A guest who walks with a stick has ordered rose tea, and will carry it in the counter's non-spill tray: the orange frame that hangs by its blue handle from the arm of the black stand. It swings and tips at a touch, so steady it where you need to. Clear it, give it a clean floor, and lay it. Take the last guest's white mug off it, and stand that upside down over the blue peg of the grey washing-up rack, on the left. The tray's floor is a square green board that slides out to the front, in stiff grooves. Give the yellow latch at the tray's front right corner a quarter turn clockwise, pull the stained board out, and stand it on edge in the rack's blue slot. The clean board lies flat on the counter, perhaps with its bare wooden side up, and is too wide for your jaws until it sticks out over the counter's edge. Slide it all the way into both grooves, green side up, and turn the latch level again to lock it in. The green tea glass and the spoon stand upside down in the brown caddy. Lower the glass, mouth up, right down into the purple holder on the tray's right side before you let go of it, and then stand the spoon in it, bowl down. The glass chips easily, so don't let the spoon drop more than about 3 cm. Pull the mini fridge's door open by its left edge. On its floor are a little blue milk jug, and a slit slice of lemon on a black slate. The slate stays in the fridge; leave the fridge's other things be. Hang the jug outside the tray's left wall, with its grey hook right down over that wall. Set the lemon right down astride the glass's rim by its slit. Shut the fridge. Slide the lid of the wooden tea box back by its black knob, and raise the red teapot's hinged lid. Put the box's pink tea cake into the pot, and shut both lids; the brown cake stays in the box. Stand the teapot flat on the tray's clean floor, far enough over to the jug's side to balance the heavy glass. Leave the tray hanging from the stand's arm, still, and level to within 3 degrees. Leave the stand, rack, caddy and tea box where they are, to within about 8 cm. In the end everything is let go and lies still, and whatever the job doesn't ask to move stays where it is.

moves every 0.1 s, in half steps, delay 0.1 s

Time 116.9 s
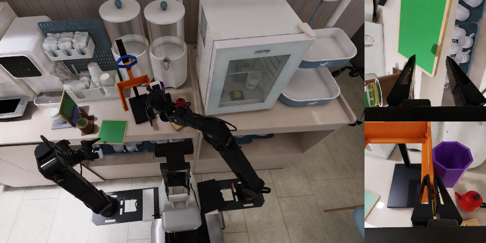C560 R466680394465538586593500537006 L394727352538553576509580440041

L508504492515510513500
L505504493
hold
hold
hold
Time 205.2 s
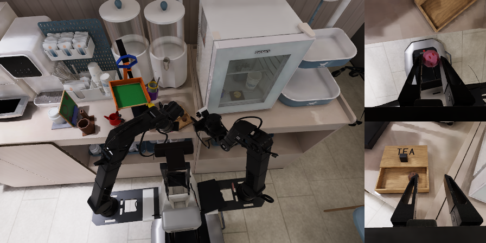C560 R512713383449536578584500554037 L484710360511594532599491491024

R454514504 L477470464488500491490
R454514504 L477470464490500492490
R444516507 L475468452485502489490
R428524506502496502500 L464460441483502488490
R454518504 L475468465491500490490
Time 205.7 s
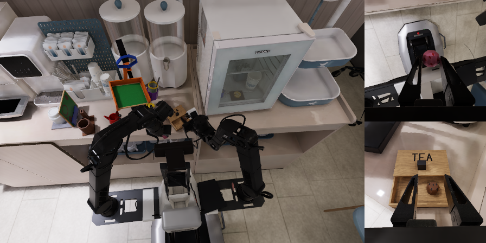C560 R499717385448535578583500556037 L477703348520596517598481491024

R480508503 L472472465492500492490
R494498501 L464470459487500489490
R497496503 L452460451485498487490
L469468470494498491490
L464472477496498493490
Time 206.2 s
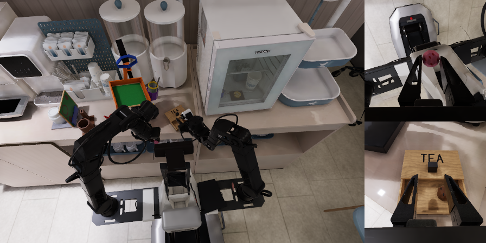C560 R495719385447535577582500557037 L469696339528596507596472494024

L453470474495500489490
L436462470495496487490
L458472479498496492490
L456478487501496494490
L446478490502498491490
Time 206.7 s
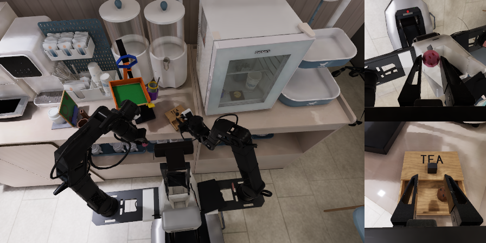C560 R495719385447535577582500557037 L458690333535594504594465496024

L427470488502494491490
L455476490503494495490
L454482498507494496490
L442480505511496495490
L425476505513492495490
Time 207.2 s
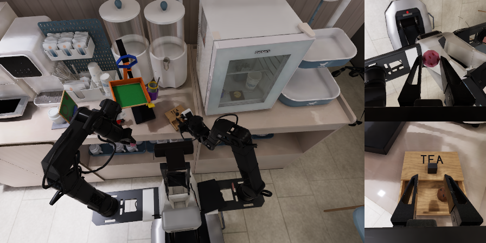C560 R495719385447535577582500557037 L445685332539592507592461496024

L453482500507492496490
L451488503513492501490
L439490504519494504490
L423488503522492505490
L453490500515494503490
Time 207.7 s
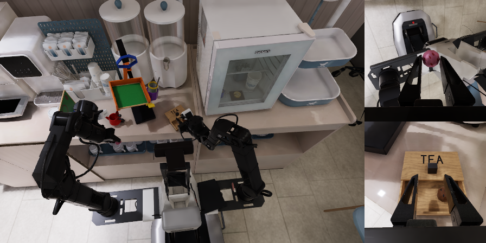C560 R495719385447535577582500557037 L430682333538591518592462495024

L456500516513494503490
L447508530520498508490
L435512537523496509490
L445518545521498510490
L453524554519498510490
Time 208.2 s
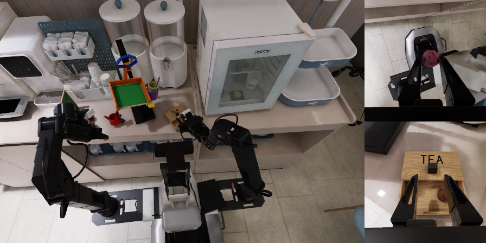C560 R495719385447535577582500557037 L417684339533589533595469491024

L458528559519502510490
L475520536510502506490
L482522539510502506490
L483526553512504508490
L478534567514504509490
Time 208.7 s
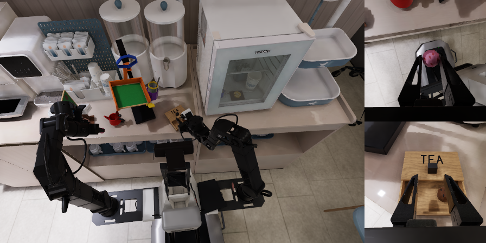C560 R495719385447535577582500557037 L409689350527586544596477486024

L487526542508502506490
L495526540508504506490
L496528552512506508490
L492538565514508507490
L497530540507504505490
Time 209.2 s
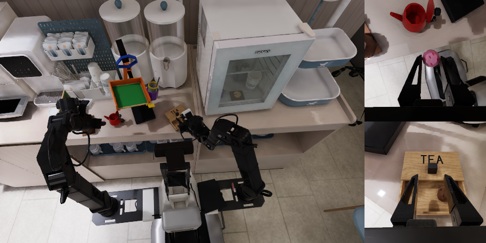C560 R495719385447535577582500557037 L405696363523583551597485481024

L501530539508504506490
L501532551514506507490
L503540559514506507490
L503534538507504505490
L507524531507504505490
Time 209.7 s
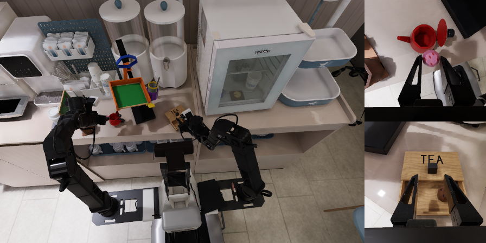C560 R495719385447535577582500557037 L405704375521579557597491476024

L505520532510504506490
L507520529509504504490
L507522521505504503490
L506516517505502503490
L506510517505502503490
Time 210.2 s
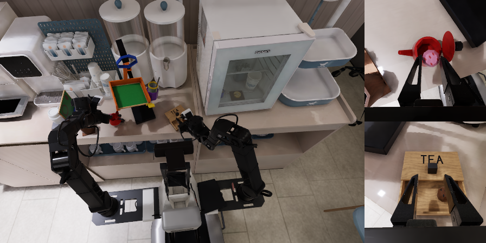C560 R495719385447535577582500557037 L405709381520576562596496473024

L505510513
L505508513504502501490
L503508514505502503490
L505508513
L504506509
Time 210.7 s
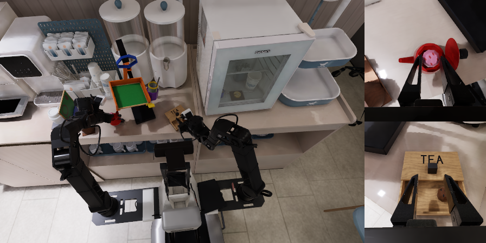C560 R495719385447535577582500557037 L406711384519575564596499472024

L503502505
L502498502
L502496502
L502496502
L502498502
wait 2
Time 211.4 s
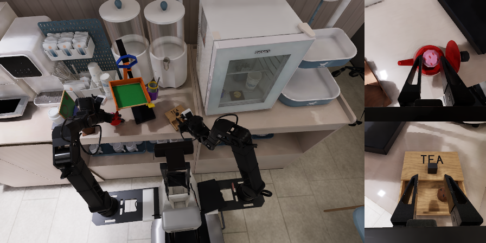C560 R495719385447535577582500557037 L406712385519575564596499472024

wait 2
R493508516 L500514500
R485518532 L500530502
R481524541500502500500 L502538500
R481526543 L502540498
R488516527500502498463 L500524498500500500514
